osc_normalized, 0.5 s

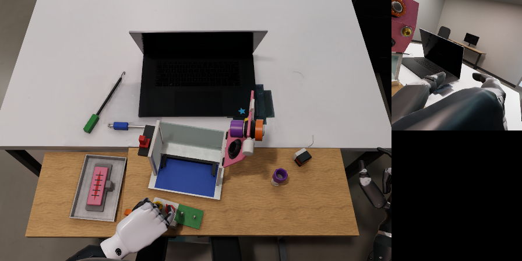R 443 -370 230, 78 63 6, 57 -74 34, 40, tips 10 89 163, 11 149 178, -5 101 117, -19 108 113, -38 117 110. L 324 88 79, 66 -11 -74, 26 -89 37, 34, tips 10 101 158, 11 159 162, 26 112 111, 34 109 111, 57 108 108. Camera 133 -19 880, 47 4 -88, 9 -100 0

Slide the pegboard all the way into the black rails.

[0.000, 0.000, 0.000, 0.000, 0.000, 0.000, -0.41, 0.000, 0.000, 0.000, 0.000, 0.000, 0.000, 0.000, 0.000, 0.000, 0.000, 0.000, 0.000, 0.000, 0.000, 0.000, -0.159, -0.084, -0.030, 0.233, -0.435, -0.234, -0.26, 0.000, 0.000, 0.000, 0.000, 0.000, 0.000, 0.000, 0.000, 0.000, 0.000, 0.000, 0.000, 0.000, 0.000, 0.000]
